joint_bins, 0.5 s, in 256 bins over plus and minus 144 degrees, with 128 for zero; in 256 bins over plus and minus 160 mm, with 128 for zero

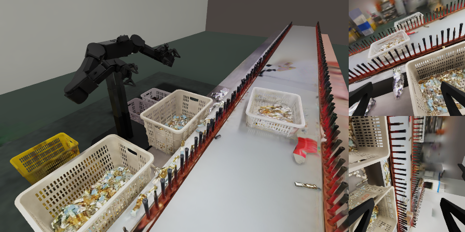R joints -49 52 35 -133 -20 36 81, 533 -219 541, 93 1 -37, 37 0 93, 99. L joints 43 -46 -44 137 13 38 -81, 535 216 555, 96 -2 -29, -12 -94 -33, 100. Torso joints 40. Base. Camera 1346 -938 980, -48 67 -56, 82 58 0

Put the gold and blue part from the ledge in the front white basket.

128 128 128 128 128 128 128 253 128 128 128 128 128 128 128 253 128 148 128 128
